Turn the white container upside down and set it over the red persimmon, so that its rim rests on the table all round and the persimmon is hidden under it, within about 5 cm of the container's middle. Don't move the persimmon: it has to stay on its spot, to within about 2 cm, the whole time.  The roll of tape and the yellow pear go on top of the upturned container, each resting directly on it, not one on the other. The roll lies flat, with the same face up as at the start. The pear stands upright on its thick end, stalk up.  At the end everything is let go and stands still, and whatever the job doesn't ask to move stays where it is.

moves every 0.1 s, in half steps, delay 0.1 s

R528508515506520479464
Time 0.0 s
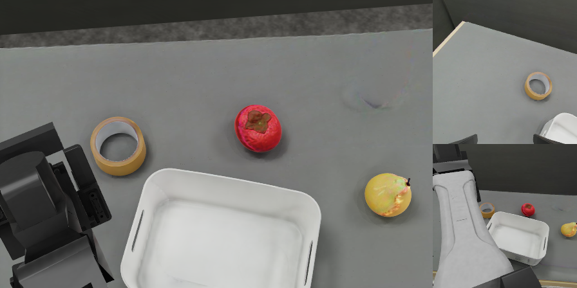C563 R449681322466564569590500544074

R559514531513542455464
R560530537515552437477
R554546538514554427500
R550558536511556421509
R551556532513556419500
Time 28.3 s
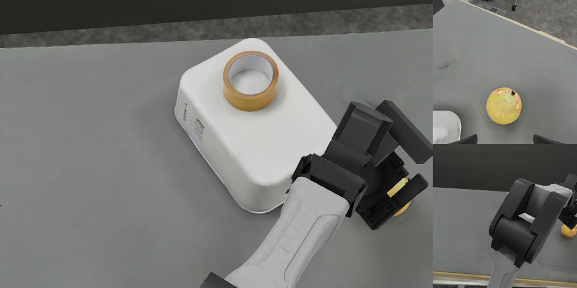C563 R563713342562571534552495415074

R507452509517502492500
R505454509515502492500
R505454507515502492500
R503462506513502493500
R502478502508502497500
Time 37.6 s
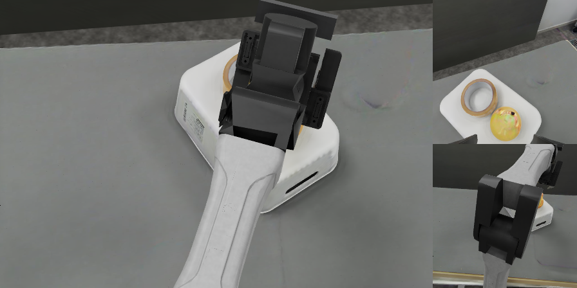C563 R525677364523564573595500470074

R498502486494500501500
R499500490
R501496494
R502494498
R502490502
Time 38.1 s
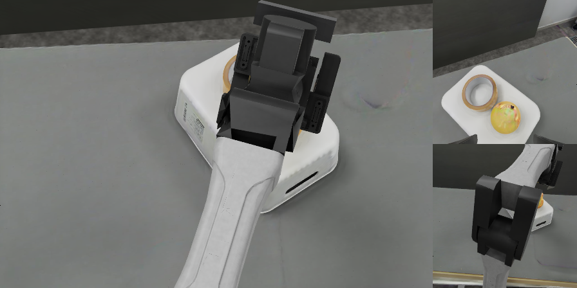C563 R525678361523567571595500470074

R504490504
R502490504
R502496502
hold
hold
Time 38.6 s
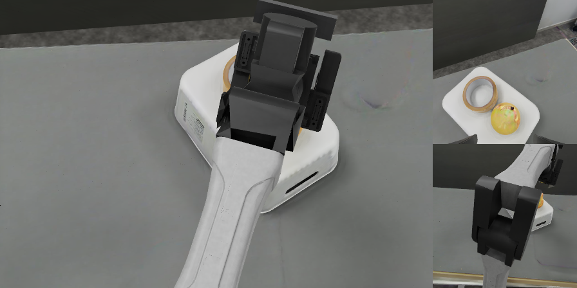C563 R525676362523566572595500470074

hold
hold
hold
hold
hold
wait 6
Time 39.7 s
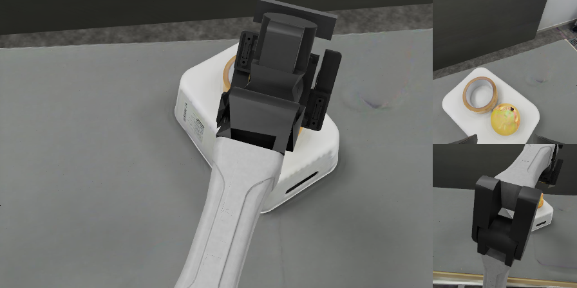C563 R525676362523566572595500470074

done
